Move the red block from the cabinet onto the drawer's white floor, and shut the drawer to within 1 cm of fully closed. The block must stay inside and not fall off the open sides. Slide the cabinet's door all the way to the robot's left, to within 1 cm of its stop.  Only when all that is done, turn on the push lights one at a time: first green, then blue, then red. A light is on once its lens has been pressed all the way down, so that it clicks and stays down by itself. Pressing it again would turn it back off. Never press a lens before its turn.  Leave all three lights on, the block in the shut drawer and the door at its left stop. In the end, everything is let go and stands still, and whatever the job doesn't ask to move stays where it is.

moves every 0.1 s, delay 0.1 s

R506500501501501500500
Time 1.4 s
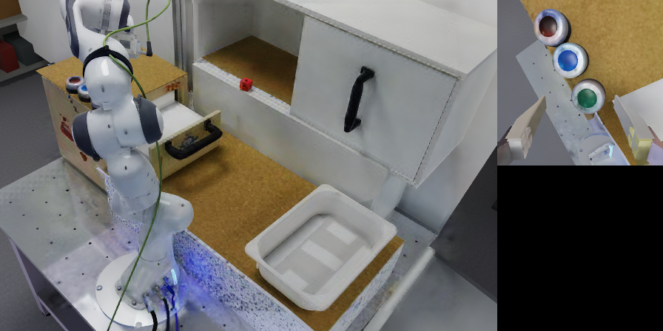C541 R385705603472595512592523532079e430676482

R512501502502503500500
R528502504505506499500
R539503505508508498500
R553505507510511497500
R559506509511513497500
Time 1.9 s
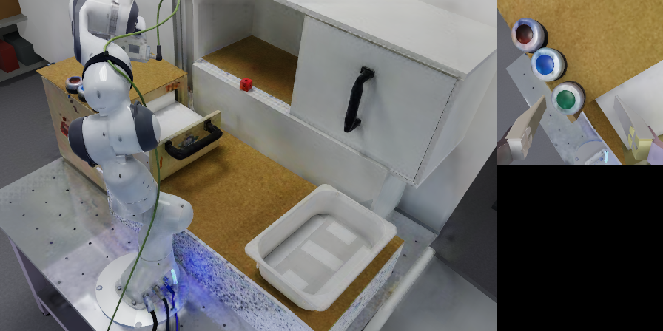C541 R401705606476594525596519522079e429677476

R562507510512514496500
R561506509512514496500
R560506508511514495500
R561505509511514495500
R562505510510514495500
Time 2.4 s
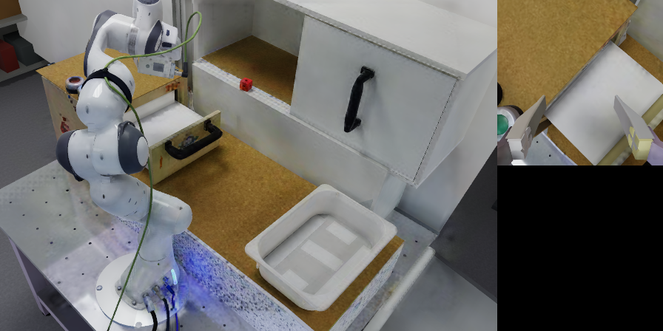C541 R437708612494587549600509496079e423681466

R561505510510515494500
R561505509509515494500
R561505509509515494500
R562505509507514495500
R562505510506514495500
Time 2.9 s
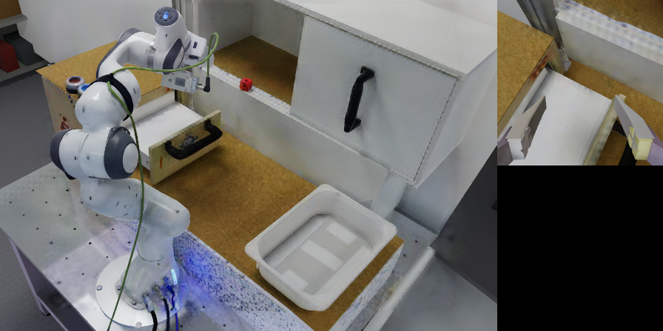C541 R466710616515578560596502472079e419681468

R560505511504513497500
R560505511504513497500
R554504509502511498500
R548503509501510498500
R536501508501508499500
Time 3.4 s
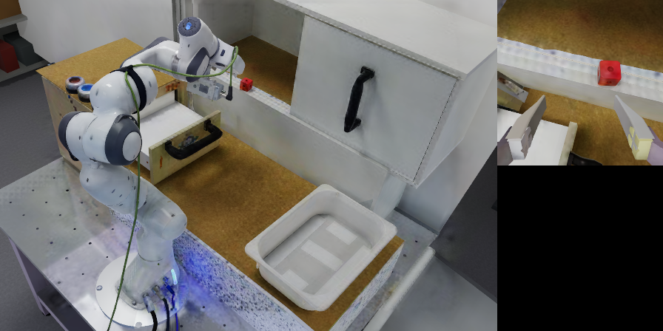C541 R496713621531574559588501452079e421678478

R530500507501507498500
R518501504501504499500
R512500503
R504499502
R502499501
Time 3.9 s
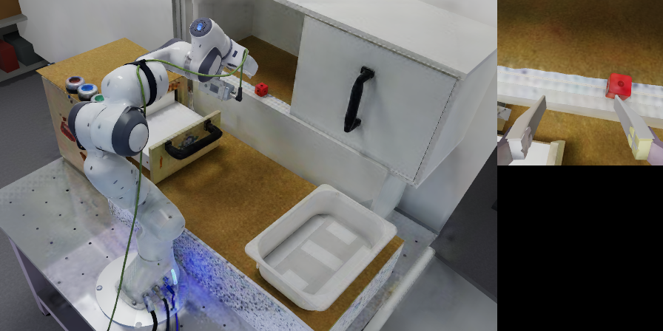C541 R505714623536573558584500446079e424676484

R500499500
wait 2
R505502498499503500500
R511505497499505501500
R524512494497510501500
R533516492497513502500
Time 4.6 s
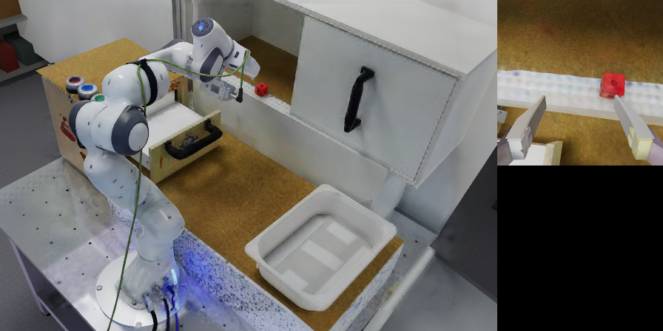C541 R510716621539575554580501440079e425676487

R534522497495512503500
R529524504495508504500
R520524511495504504500
R517521511495502504500
R508514509497501503500
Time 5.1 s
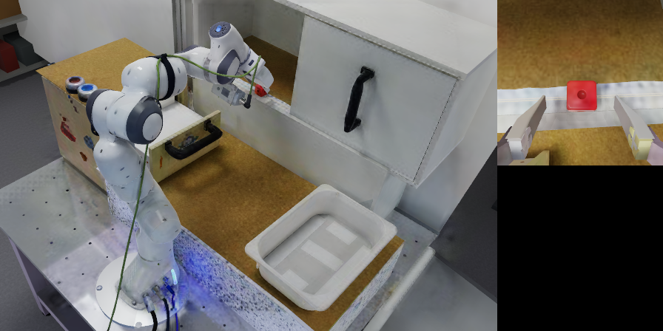C541 R523729622540582542572500430079e432675495

R505507506498500502500
R502502502
hold
hold
hold
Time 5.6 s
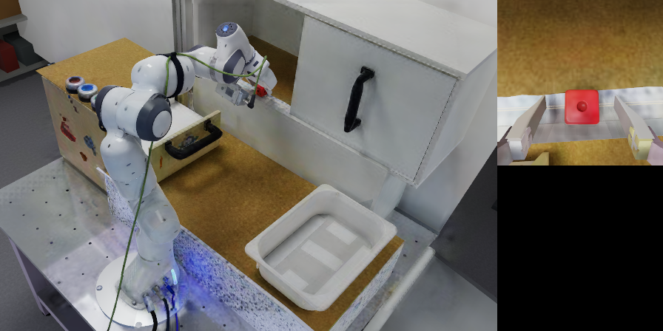C541 R525731624538583540572501430079e436674498

hold
R500500501500500500460
R500500501500500500460
R500500500500500500460
R500500500500500500460
R500500500500500500465
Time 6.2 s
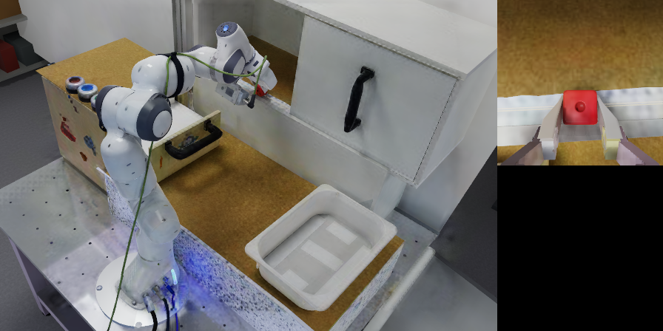C541 R525731624538583540572501430035e436674498

R500500500500500500466
R500500500500500500466
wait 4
R497494498501500498490
R494488495502500497490
R477485493503498497490
R463487493503496498490
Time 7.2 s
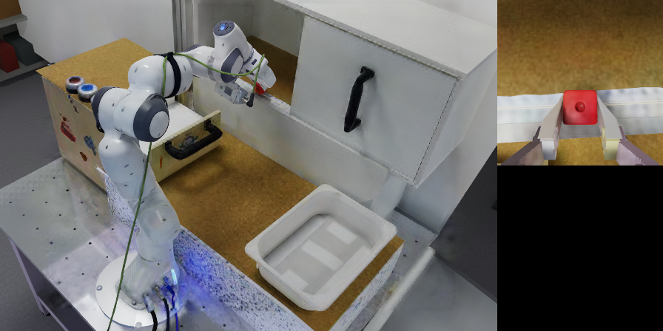C541 R522727623541581542573499431035e432675495

R447494495502494499490
R441499495500492500490
R437506494499491501490
R439508491500492502490
R442514486499492502490
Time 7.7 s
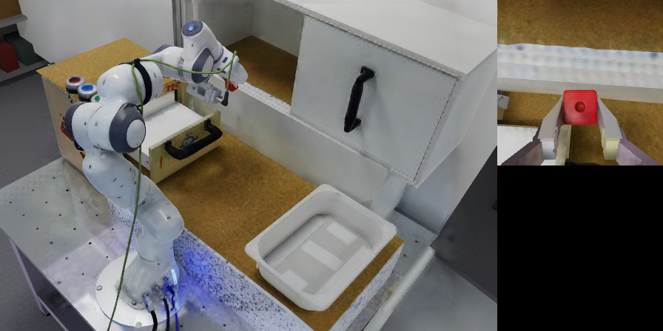C541 R488727620533581548582500443035e419679481

R442517484498492502490
R443518483498492502490
R443518483498492502490
R446522483498492502490
R448524484498493502490
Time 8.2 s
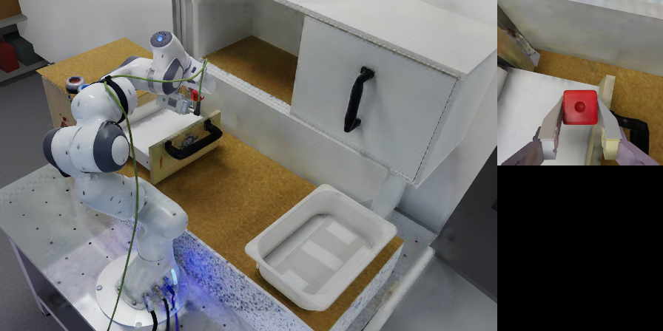C541 R462736612525584548589500455035e413683468

R456534487498493501490
R463541489498494501490
R476546493500495501490
R485544496501496501490
R493534499501497500490
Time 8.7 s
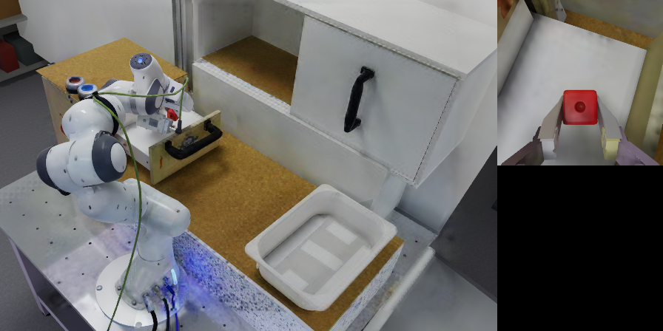C541 R444758607518586548594500465035e413686462

R496525501
R498513501
R499509500
R500504500
hold
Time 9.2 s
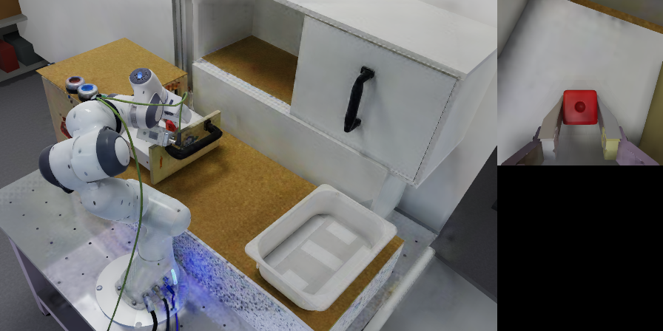C541 R443764607518586548594500466035e414685463

hold
hold
R500500500500499500540
R500499500500499500540
R501492499500499501538
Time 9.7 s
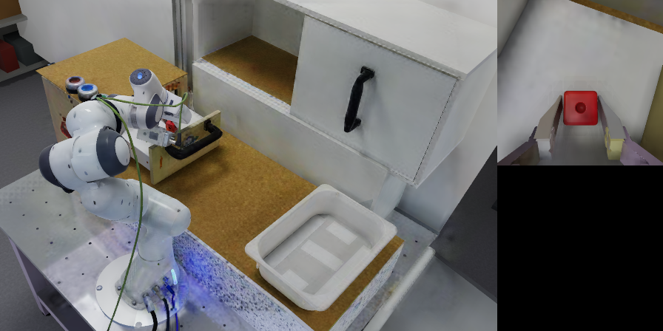C541 R443764607518586548594500466061e414685462

R502485498499497501518
R505468495499494500500
R506456492499491500500
R517455481498488501500
R527463471497486501500
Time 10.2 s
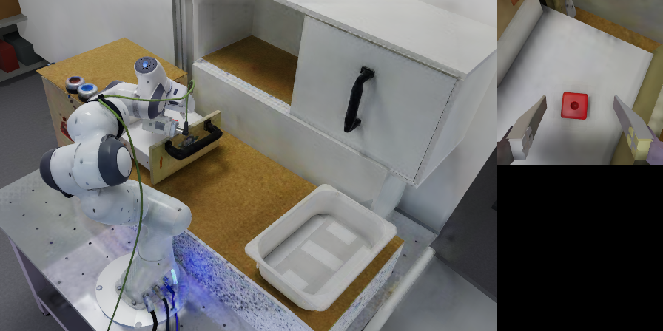C541 R446748604511586549598500478078e417687456

R541481460497485500500
R544494454497485500500
R546502451497485500500
R548502451498485500500
R546502452498486500500
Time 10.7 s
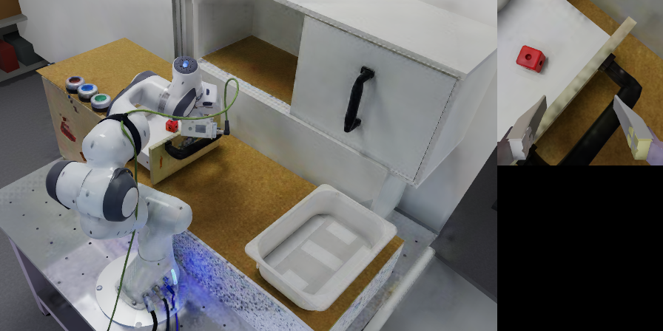C541 R470743582498589546600500505078e422693444

R546505452497486500500
R539520461497486500500
R533532468497487500500
R517542484498490500500
R506541495499493499500
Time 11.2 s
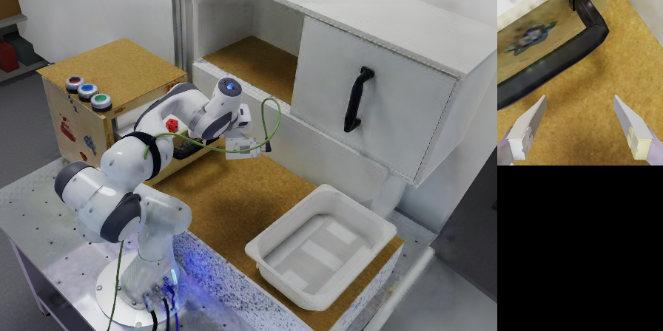C541 R488755564487590541596501528078e426695440

R491526508500496499500
R484513515
R483501516
R487500512
R486500513
